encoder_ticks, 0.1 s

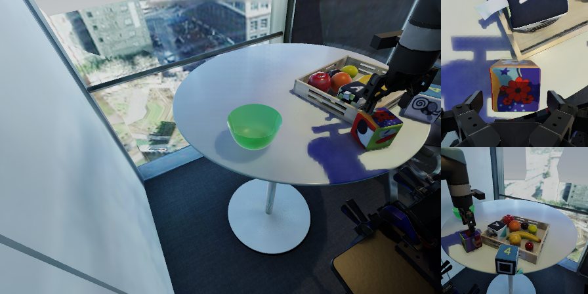R joints -202 -100 131 -120 -90 -5, 386 -13 110, 0 0 -100, -29 -96 0, 85. Camera 150 525 463, 66 -24 -72, -42 -90 -9
-253,907,3534,679,1023,1986,85

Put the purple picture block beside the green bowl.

-253,923,3548,650,1023,1986,85
